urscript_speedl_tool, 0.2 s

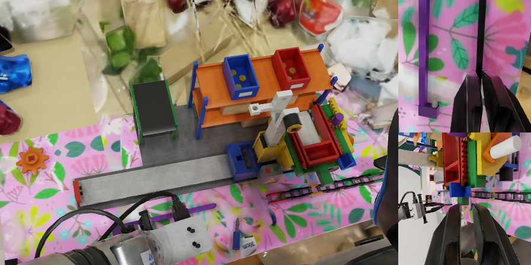R 334 604 266, -86 45 24, 48 87 12, 10. L 5 701 144, 18 96 21, 36 13 -92, 5. Camera 715, 9 89 45, 100 -10 0

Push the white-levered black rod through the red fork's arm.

speedl(in_tool([0.000, 0.000, 0.000, 0.00, 0.00, 0.00]), a=5) # right
rq_move(224) # right
speedl(in_tool([0.006, -0.003, -0.020, 0.00, 0.00, 0.00]), a=5) # left
rq_move(255) # left
